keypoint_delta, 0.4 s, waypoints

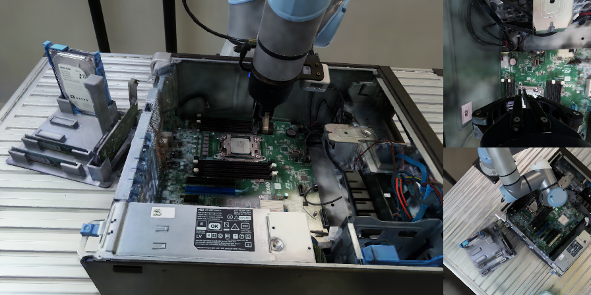R 96 412 467, 1 97 23, -3 23 -97, 7. Camera 473, 4 71 70, 100 -6 0

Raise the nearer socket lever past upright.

R508506496502494514502496523
